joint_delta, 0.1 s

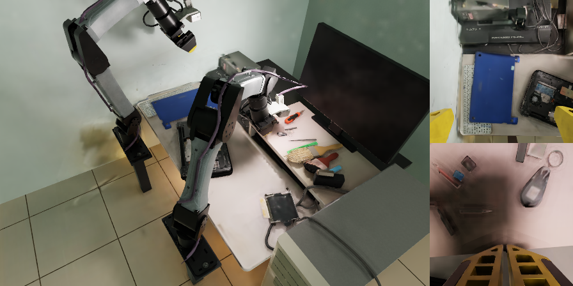R joints 27 115 93 -57 11 32, 393 -63 87, 25 -8 -96, -11 -99 6, 3. L joints 12 77 97 -82 6 10, 280 271 303, 48 -1 -88, 0 -100 1, 94. Camera -123 -568 787, 36 58 -73, 84 -53 -1

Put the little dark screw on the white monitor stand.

R493498514528496488498 L500500500500500500501
